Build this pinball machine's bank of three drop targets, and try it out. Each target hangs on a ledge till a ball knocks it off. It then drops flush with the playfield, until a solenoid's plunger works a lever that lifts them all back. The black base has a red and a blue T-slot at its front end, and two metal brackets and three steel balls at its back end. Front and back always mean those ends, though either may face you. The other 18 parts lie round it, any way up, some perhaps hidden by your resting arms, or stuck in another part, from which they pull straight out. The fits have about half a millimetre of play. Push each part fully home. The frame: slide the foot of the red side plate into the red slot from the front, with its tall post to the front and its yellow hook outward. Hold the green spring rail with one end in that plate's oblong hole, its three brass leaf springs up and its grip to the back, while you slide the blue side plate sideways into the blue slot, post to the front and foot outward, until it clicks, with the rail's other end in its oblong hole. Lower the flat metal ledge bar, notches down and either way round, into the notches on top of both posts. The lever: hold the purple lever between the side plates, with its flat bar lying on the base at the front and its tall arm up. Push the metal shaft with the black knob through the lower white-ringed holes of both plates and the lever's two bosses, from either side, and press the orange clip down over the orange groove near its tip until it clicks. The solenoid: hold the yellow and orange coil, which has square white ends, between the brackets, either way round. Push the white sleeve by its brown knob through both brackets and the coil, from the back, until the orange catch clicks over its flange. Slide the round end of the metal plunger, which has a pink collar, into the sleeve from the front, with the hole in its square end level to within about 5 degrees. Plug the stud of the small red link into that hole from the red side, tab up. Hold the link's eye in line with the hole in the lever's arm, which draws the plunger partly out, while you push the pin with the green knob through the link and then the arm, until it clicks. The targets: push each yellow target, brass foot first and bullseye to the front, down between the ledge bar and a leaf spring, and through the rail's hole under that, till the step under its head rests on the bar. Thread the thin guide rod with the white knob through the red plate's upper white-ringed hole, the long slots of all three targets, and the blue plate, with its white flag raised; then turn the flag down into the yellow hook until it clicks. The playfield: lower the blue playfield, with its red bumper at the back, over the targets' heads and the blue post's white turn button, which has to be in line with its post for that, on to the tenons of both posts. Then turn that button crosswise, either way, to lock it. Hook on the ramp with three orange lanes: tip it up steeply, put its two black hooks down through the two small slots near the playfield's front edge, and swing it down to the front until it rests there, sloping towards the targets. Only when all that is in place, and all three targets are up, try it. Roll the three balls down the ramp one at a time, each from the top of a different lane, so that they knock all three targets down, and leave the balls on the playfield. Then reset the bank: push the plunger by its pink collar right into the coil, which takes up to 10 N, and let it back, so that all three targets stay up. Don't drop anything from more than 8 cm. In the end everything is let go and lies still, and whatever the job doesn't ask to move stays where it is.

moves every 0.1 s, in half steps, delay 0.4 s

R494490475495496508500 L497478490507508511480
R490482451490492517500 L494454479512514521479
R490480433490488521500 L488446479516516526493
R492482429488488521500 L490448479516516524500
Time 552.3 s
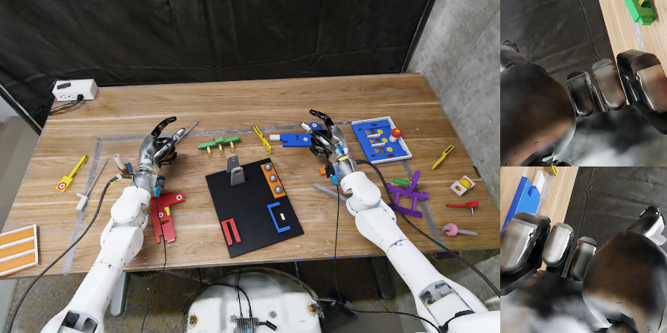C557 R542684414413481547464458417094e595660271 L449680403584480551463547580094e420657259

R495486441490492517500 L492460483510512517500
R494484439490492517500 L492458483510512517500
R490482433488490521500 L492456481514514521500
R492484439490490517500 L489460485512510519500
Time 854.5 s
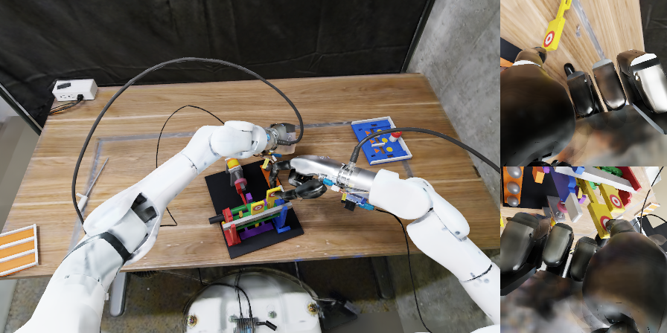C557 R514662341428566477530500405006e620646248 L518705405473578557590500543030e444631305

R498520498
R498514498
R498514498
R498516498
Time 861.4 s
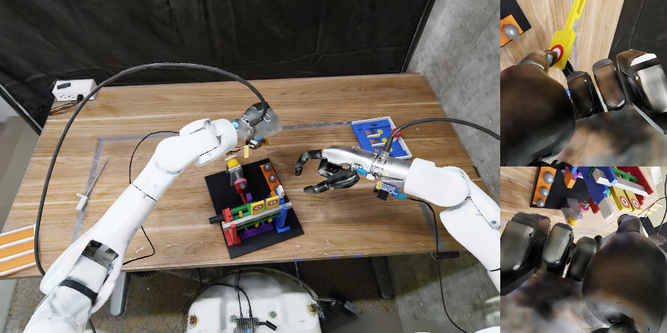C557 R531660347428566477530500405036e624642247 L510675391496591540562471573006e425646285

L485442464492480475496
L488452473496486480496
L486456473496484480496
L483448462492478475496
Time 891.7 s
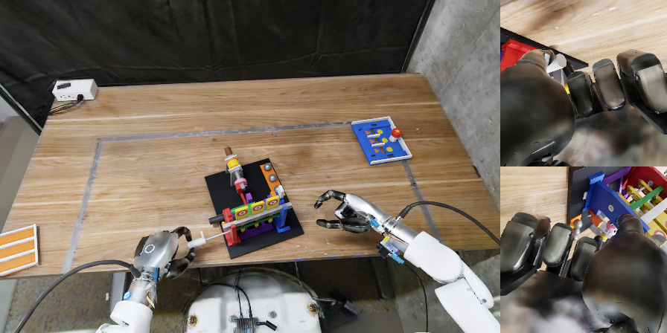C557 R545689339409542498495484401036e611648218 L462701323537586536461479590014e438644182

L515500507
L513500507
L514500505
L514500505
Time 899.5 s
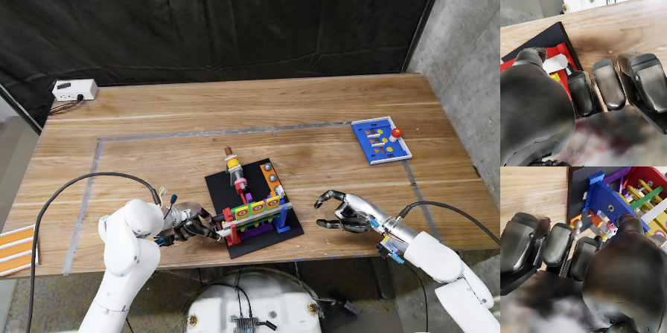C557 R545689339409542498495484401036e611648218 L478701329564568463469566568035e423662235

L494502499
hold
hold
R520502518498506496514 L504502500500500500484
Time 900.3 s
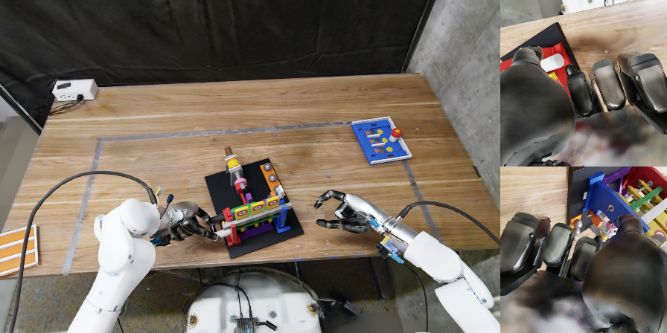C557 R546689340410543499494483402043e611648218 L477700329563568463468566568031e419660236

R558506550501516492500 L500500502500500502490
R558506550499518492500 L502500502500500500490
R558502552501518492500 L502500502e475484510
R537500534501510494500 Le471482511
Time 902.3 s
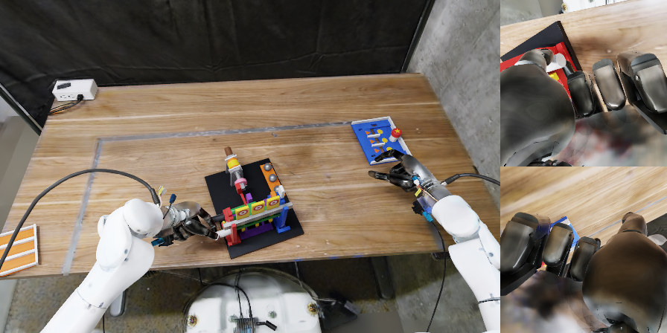C557 R594694381431560540443489418048e612653236 L478700329563569464468566568015e409654240

R533500535500510496500
R544506542499514494500
R556504551499516492500
R533498535501510494500
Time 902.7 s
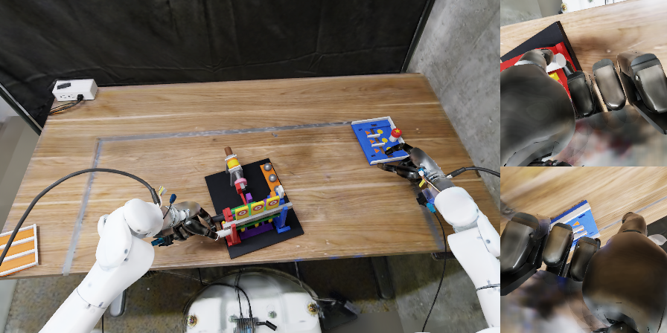C557 R603696389437563546436491424048e612653243 L478700329563569464468566568015e409653240

R535498535501510494500
R544506542501514494500
R556504551501516492500
R533500535500510496500
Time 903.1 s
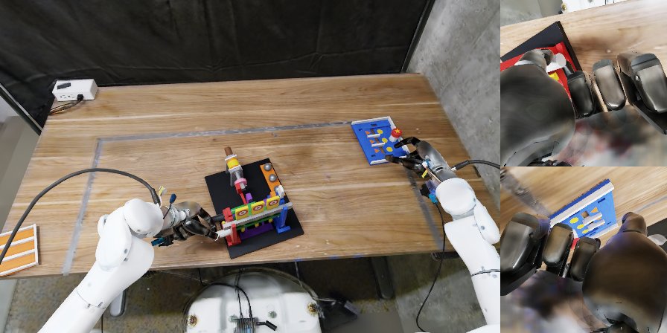C557 R611696396444566550429493430048e612654248 L478700329563569464468566568015e408653240

R533500535500510496500
R541504538499512494500
R541502538499512494500
R533498533501510494500
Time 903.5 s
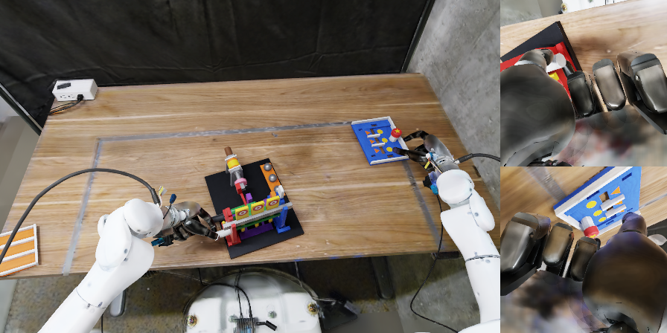C557 R620698404452568556422496437048e611654257 L478700329563569464468566568015e408653240

R522498522500506496500
R508506519
R502512518500502498500
R500512518
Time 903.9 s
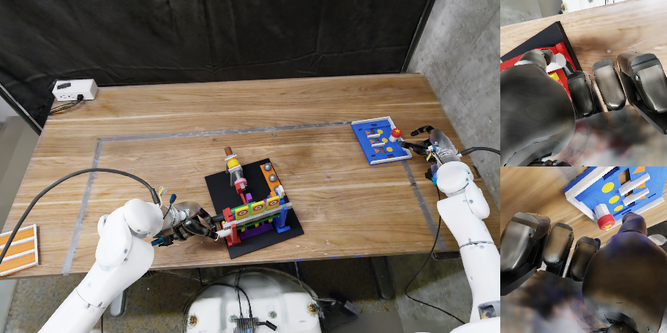C557 R628699410459570559418499443048e610654263 L478700329563569464468566568015e408653240

R499510516
R501508514500502500500
R501508514
R497510514
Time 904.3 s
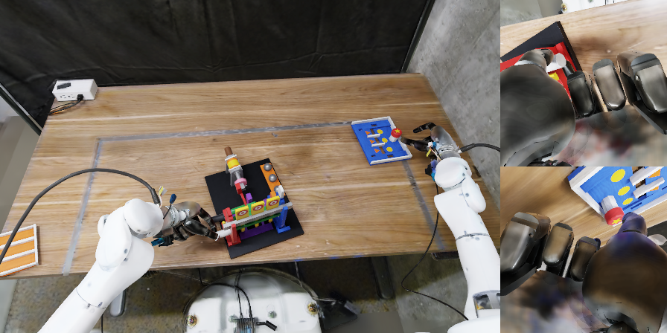C557 R629701413460570559417500444048e609654267 L478700329563569464468566568015e408653240

R499508512500502498500
R499504508
R498502502
hold
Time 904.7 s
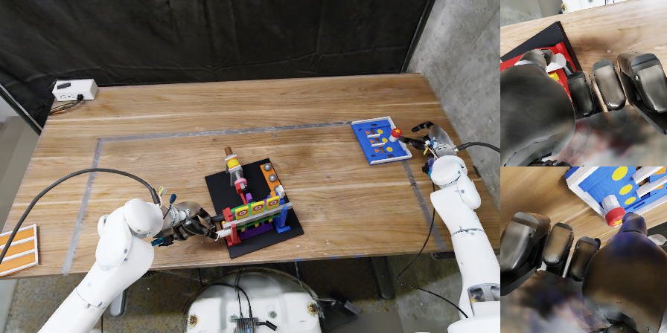C557 R629702416461570560416500445048e608654269 L478700329563569464468566568015e408653240

hold
R493514509 L500500502
R486526519
R482524518498498502500 L498500502
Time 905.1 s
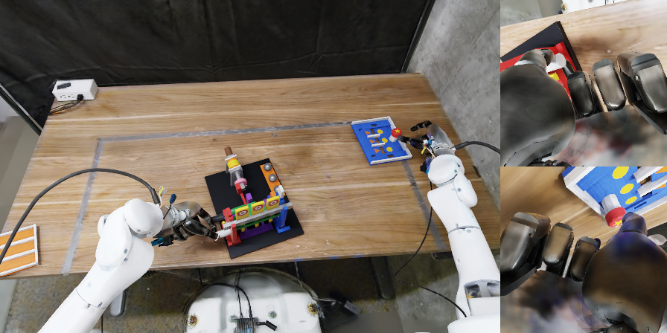C557 R629702417462570560416501446049e606654271 L478700329563569464468566568015e408653241

R486516517 L498500504
R491512515 L498500504
R491512513 L497500506
R493508507 L498500504
R495506508 L498500504
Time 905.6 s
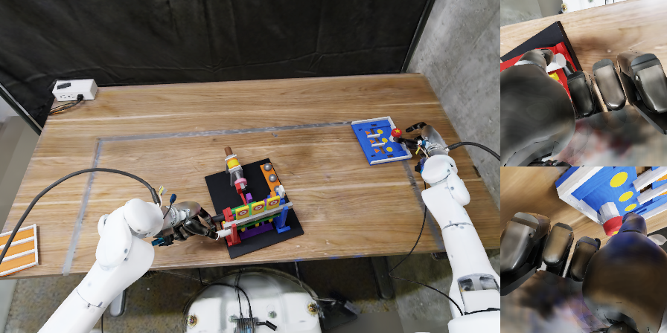C557 R627707419462571559416500446049e605654274 L478700329563568463468566568015e408653241

R493508509 L497500506
R491510509 L497500506
R493504507500500500489 L497500506
R497500508500500500489 L495500506
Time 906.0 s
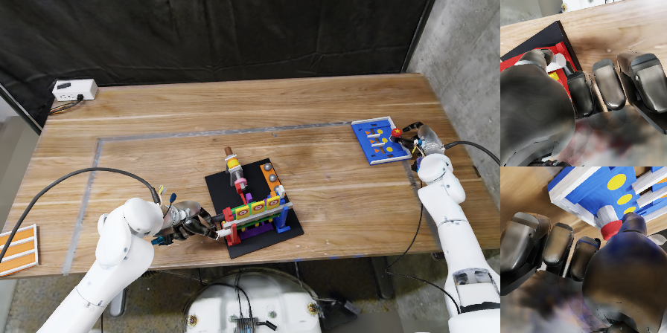C557 R626709421462571559416500446049e603654277 L478700329563568463468566568015e408653241

R499498506500500500486 L495500506
R499496506500500500491 L497500506
R498498504500500500469 L497500506e493494505
R498498502500500500471 L495500506e493494505
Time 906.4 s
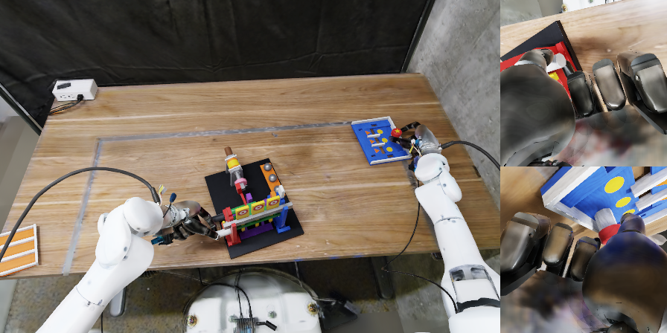C557 R625710423461571559416500446039e603653279 L478700329563568463468566568015e408653241

R498498502500500500472 L495500506
R498498502500500500472 L497500506
L497500506
L497500506
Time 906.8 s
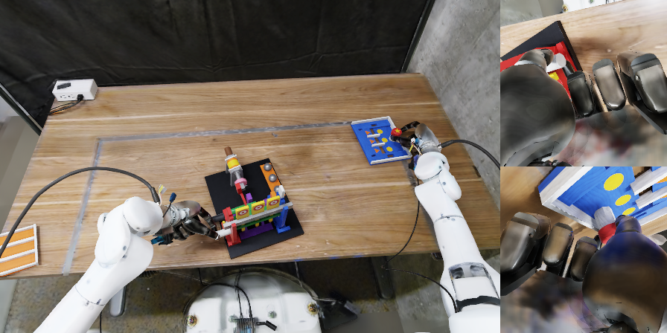C557 R625710423462571559416499446031e602653279 L478700329563568463468567568015e408653242

L497500506
L495500506
L495500506
L497500506
L497500506
L495500506
L495500506
R498474498 L497502506502500500514
R494448497 L499502506502500500508
R483434490502492500490 L497502506502498502515
R470440479502484500490 L498502502500500502511
R467450471500482498490 L500500500500500500505
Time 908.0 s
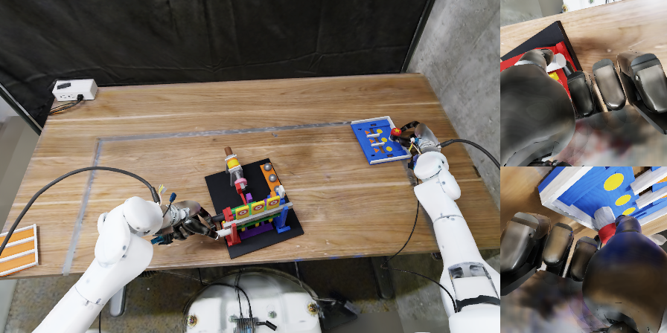C557 R624709423461571559416499446031e603653278 L478700329563568463469566568015e407652242

R465454469500482498490 L496498498500500500512
R463454468500482498490 L490496495500500500512
R459456468500482498490 L489494493500500500506
R476472478500490500490 L492496495
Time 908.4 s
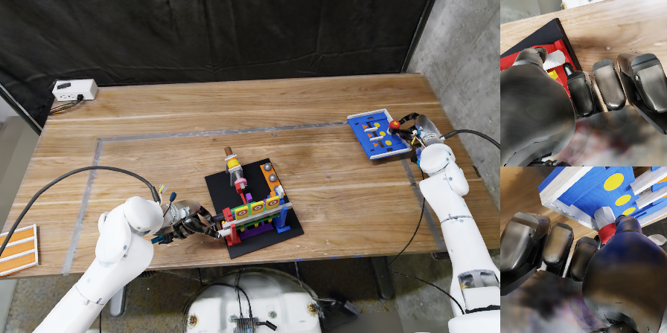C557 R616695420455571554422499437031e607653272 L478701330563569463468566568031e407652242

R476472478500488500490 L496498498
R466464473500484500490
R457452470500480498490
R474468480500488498490
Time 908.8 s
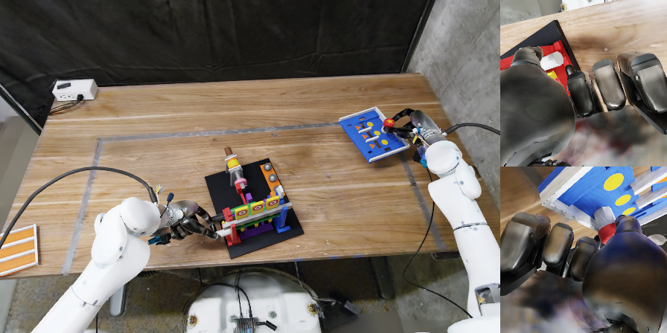C557 R608688414449571549430499429031e612651266 L476700329563569463468566568039e407652241

R474470480502488498490 L491486505
R462464472500484500490 L480474516
R453456470500480500490 L471466527
R474468481502486500490 L478478520
